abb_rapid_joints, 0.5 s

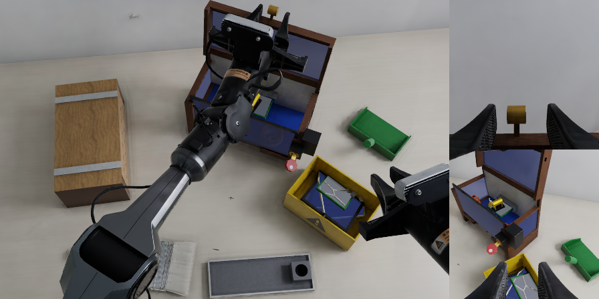R joints 15 45 -35 0 25 0, 260 -236 275, 85 22 -47, 25 -97 -1, 25. L joints -38 139 -122 -41 -15 40, 566 -118 290, 87 -49 1, -49 -87 -1, 42. Camera 4 33 950, 44 -6 -89, -13 -99 0
T_ROB_R: MoveAbsJ [14.7,44.6,-34.9,0.3,25.1,0.0], vmax, fine, tool0;
T_ROB_R: g_MoveTo 25.1;
T_ROB_L: MoveAbsJ [-38.1,139.4,-122.0,-41.2,-15.1,39.7], vmax, fine, tool0;
T_ROB_L: g_MoveTo 41.6;

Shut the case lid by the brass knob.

T_ROB_R: g_MoveTo 25.9;
T_ROB_L: MoveAbsJ [-37.5,144.7,-132.5,-60.0,-10.9,59.2], vmax, fine, tool0;
T_ROB_L: g_MoveTo 41.9;
